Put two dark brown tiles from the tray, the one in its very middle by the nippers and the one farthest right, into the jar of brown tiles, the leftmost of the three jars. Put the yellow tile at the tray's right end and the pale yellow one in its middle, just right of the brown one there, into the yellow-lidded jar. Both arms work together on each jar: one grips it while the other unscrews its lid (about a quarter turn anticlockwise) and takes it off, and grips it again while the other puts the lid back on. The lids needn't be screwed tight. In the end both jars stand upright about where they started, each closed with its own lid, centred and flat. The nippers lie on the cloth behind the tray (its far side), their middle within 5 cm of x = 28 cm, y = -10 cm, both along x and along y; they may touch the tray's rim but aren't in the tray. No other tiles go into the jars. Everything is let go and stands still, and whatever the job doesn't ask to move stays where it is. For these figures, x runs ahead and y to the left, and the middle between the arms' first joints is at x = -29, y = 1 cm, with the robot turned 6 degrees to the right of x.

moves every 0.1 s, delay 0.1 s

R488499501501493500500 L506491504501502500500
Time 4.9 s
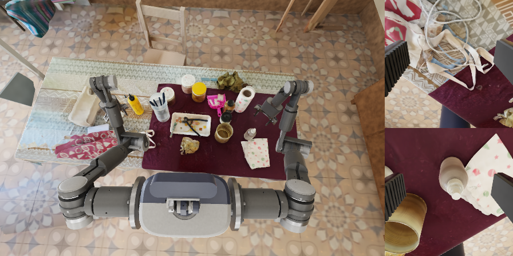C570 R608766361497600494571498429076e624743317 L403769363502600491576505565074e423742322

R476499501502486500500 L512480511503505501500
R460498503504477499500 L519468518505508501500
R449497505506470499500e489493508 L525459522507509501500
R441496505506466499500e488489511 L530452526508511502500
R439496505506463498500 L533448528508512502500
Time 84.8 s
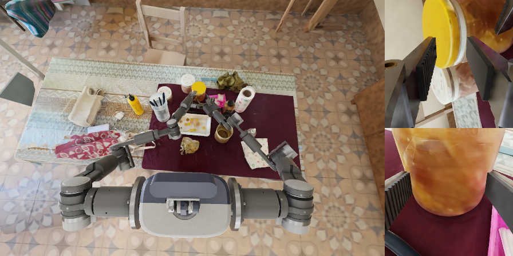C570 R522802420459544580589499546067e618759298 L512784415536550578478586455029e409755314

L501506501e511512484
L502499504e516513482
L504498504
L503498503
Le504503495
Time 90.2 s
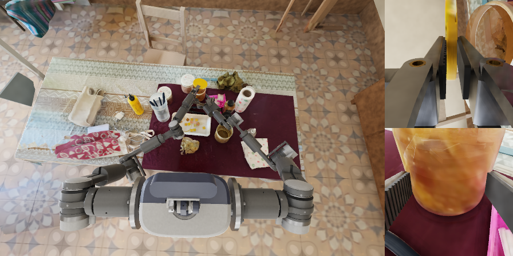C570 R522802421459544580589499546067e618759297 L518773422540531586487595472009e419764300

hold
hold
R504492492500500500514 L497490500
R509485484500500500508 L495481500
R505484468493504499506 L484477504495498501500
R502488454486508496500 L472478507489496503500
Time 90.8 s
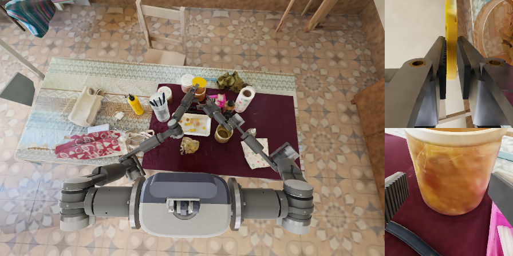C570 R523798415460546579589500545072e618760296 L515769422539533586487594469009e418762303

R489489444481511495500 L461480512484493505500
R482494439476515495500 L453485517479491507500
R475492437475515496500 L459484517482492506500
R473491438475515496500e429488519 L465483516486493505500e496460539
R475491447478513496500e439482520 L476489511490495503500e491466531
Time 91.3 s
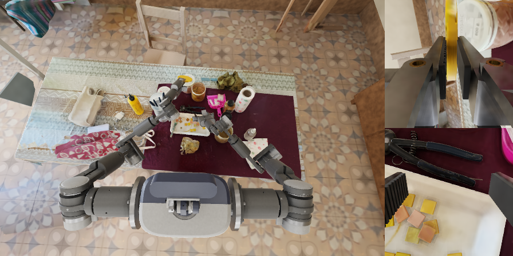C570 R520798383486580558598503518073e597762295 L493764428523564573483577438009e417748320

R478491456481510496500 L482491510494497503500
R484494468486507497500 L490496505497499502500
R488495479491505498500 L498496502
R494497490496503499500e494492509 Le494494505
R497498498e504495508 Le494495505
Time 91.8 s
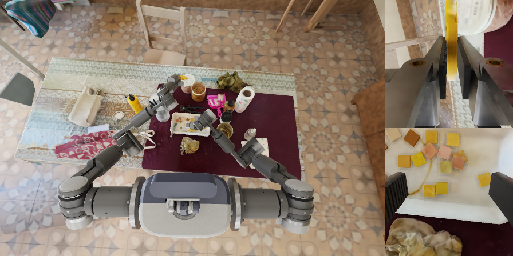C570 R513796364499594534600500502073e576756301 L487762430518571568484570431009e416739328

R501499502
R501500501
hold
hold
R497508505500500503460
R495516511500499505460
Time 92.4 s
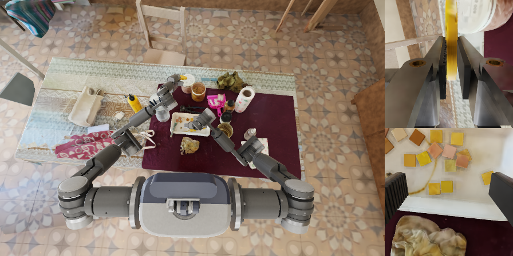C570 R511795365498594535600501502068e576755303 L487762430517571568483570431009e414738329

R496524514499499506465
R495528516499499507485e519505500
R497524511499500505500e517503502
R502517508500500502500
R501514503
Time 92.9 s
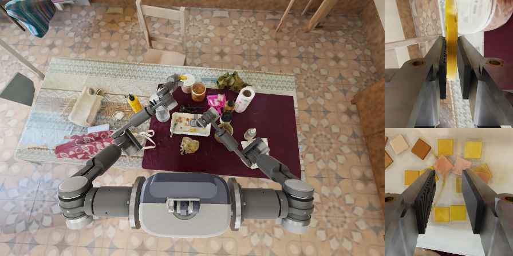C570 R508806372488593534599512503026e583757302 L487762430517571568483570431009e414738329

R501513500
R501507500
R500502499
hold
hold
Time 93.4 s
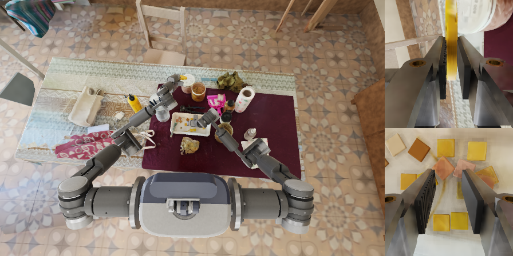C570 R508810373487593535599513504026e584758301 L487762430517571568483570431009e414738329

hold
R500502500
R500502500
R500502500
R500501499
R499500498
R499501497
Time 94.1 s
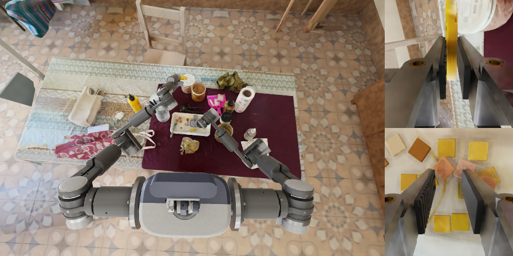C570 R508810373487593535599513504026e584758301 L487762430517571568483570431009e414738329

R498500497
R498500497e504497505
R499501497e505497506
R501500499
R500500499
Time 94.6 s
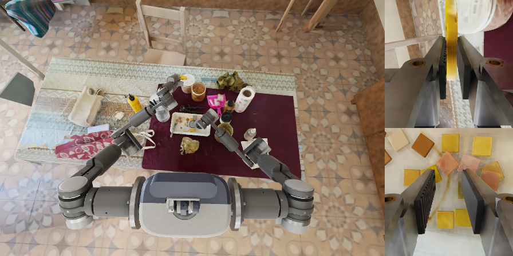C570 R507810371487593535599513504026e585757302 L487762430517571568483570431009e414738329

R499500498
R499500498
R499501498
R499501497
R499500497e504498504
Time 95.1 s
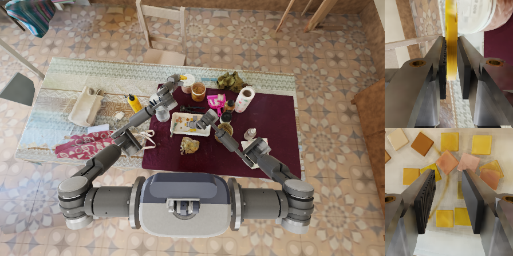C570 R507810371487593535599512504026e585757302 L487762430517571568483570431009e414738329

R499500497e504497505
hold
hold
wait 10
R500495500
R500491500
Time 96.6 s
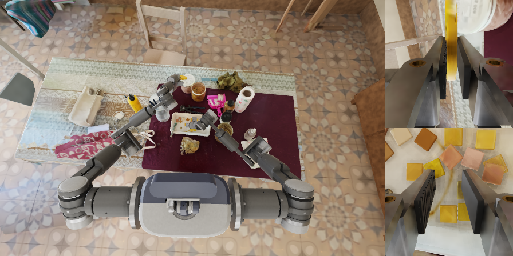C570 R507810370487593535599512504026e585757303 L487762430517571568483570431009e414738329

R508496500500503493500
R517502499501505486500
R506503499501502492500
R498505500
R499504500e503497505
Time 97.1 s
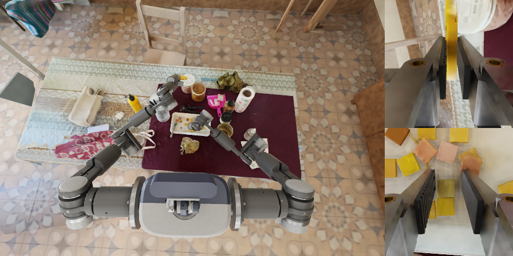C570 R512811369501594535600500499026e581754305 L487762430517571568483570431009e414738329

R499503500e504496506
R499501501
hold
hold
hold
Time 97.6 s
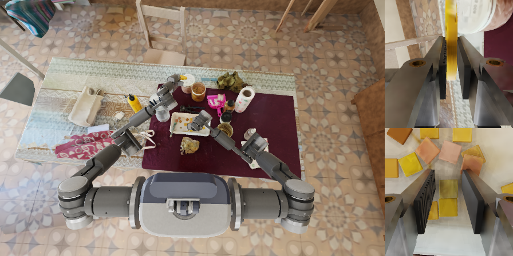C570 R511812369500594535600500499026e582754306 L487762430517571568483570431009e414738329

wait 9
R500499500500500500487
R500499500500500500487
R500500500500500500491
hold
hold
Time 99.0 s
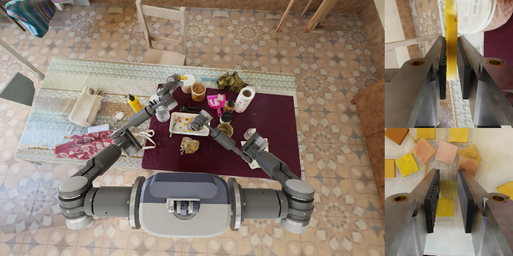C570 R511812369500594535600500499017e582753306 L487762430517571568483570431009e414738329

hold
R500499500500500500507
R500496500
R500492500
R500486500
R500480501
R500469508501499500500
